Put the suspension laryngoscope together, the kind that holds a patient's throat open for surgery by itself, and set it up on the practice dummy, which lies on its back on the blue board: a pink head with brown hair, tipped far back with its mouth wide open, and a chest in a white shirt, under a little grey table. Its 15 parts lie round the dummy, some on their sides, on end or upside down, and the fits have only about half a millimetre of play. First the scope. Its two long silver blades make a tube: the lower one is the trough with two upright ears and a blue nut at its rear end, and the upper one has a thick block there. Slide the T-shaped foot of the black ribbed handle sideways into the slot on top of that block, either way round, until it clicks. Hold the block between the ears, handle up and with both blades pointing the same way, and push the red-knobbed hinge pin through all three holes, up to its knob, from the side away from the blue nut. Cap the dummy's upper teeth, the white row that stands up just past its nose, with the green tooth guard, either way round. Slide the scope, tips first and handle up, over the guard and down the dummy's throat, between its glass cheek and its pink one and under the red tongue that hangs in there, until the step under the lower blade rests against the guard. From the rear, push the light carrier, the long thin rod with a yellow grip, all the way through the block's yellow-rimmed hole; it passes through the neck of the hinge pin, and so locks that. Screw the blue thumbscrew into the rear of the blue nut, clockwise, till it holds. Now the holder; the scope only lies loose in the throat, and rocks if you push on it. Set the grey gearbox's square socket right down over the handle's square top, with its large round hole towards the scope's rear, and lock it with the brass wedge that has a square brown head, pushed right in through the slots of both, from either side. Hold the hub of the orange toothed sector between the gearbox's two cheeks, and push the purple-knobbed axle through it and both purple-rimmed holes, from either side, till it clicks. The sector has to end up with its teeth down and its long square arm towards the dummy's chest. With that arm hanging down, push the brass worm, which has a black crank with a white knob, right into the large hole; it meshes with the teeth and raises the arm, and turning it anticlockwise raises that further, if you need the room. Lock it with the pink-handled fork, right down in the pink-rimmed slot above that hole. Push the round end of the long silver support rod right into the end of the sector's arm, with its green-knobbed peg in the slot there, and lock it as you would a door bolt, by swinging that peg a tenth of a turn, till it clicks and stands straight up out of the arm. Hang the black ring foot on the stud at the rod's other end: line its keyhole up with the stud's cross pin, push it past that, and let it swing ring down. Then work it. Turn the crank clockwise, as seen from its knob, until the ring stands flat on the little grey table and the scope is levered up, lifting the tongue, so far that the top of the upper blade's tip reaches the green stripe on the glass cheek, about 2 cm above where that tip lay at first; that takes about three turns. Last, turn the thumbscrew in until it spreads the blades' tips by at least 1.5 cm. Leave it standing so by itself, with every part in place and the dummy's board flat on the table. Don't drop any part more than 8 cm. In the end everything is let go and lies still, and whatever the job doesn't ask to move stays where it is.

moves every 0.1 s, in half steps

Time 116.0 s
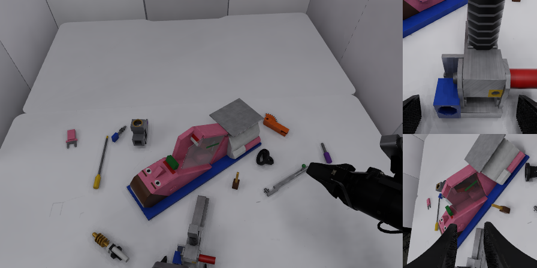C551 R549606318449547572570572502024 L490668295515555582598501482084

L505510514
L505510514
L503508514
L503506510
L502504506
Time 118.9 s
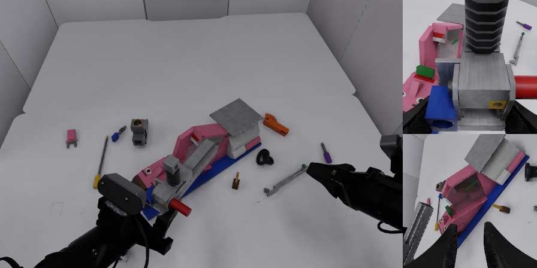C551 R549606318449547572570572502024 L481620310549550572583500444057

L475382514512522497490
L466412519498516506490
L456436525487510515490
L445464532478506522490
L441484542472502524490
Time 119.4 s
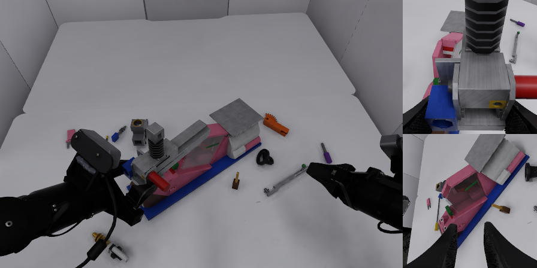C551 R549606318449547572570572502024 L472606317552559562575502434057

L442504550470502526490
L444514554470504526490
L461506539483504517490
L467510538487508515490
L471512538489512515490
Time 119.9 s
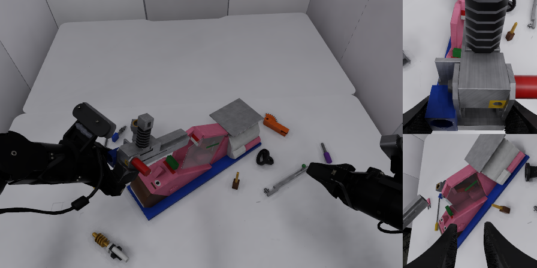C551 R549606318449547572570572502024 L462612325543577547574500432057

L473514540489514515490
L482504529495510510490
L488500525500510506490
L492498523500512504490
L494498524502512504490
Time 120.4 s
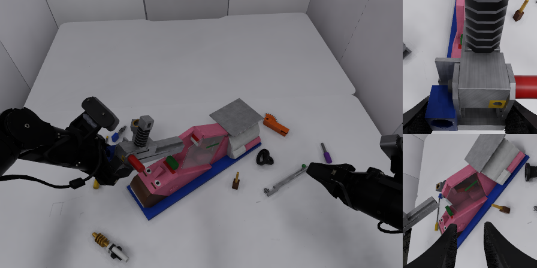C551 R549606318449547572570572502024 L458618331539585536567500426057

L496496520502512502490
L497494516502510502490
L499492514502508500490
L499490514502508500490
L499490514502508500490
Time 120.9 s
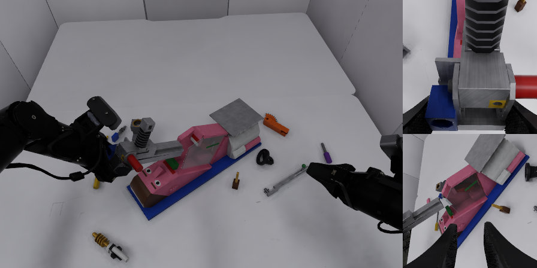C551 R549606318449547572570572502024 L457622334539587532563500422057

L499490514504508500490
L501486510504506500490
L502482506
L504478502
L504478502504502496490
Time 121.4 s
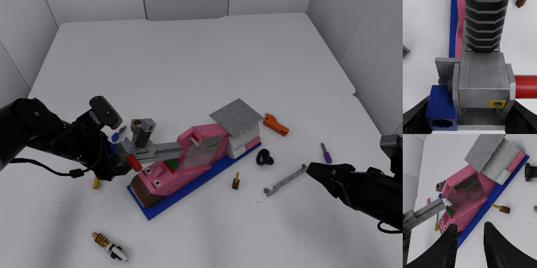C551 R549606318449547572570572502024 L456623335539587530561500421057

L504478502504500496490
L504478502506500496490
L504480502
L504484500
L504486500
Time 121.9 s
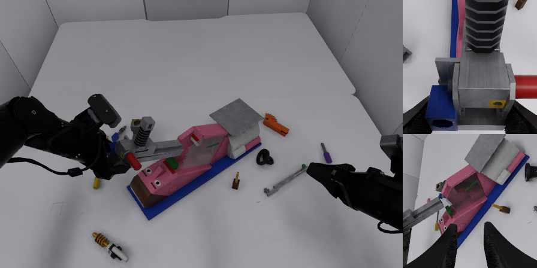C551 R549606318449547572570572502024 L456621335539587531560501420057

L504492500
L502496500
hold
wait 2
L498512500
L496524500
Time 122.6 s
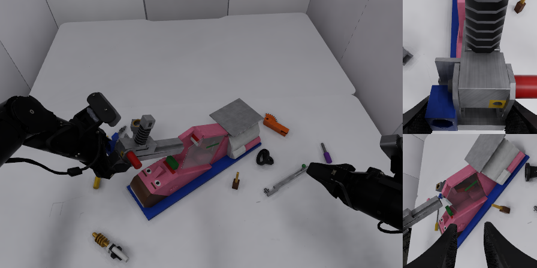C551 R549606318449547572570572502024 L456620335540586532560502420057

L496524500
L494528498
L494530498
L494532500
L496526500
